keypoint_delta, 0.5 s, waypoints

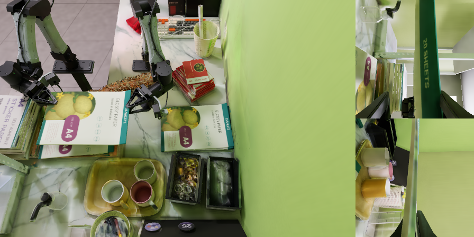R -472 786 470, 89 1 -46, 0 -100 -2, 6. L -178 793 446, -76 1 -65, 2 -100 -3, 46. Camera 1014, 0 89 45, 100 0 0

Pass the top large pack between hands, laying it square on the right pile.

R500500500500494500500506500 L492501485499544503500452500
